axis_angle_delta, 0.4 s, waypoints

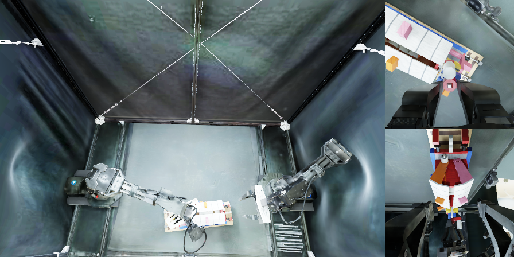R -106 -231 219, -8 55 -83, -99 -12 1, 61. L -138 33 199, -1 -1 -100, -58 81 -1, 19. Camera -229 15 1235, 45 -1 -89, 2 -100 2

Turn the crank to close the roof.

right position: 0.0 0.0 0.0; rotation: -0.79 -0.15 -0.59 0.8; gripper: 6.2
left position: -0.3 0.2 -0.1; rotation: -0.02 -0.04 -1.00 30.9; gripper: 0.0
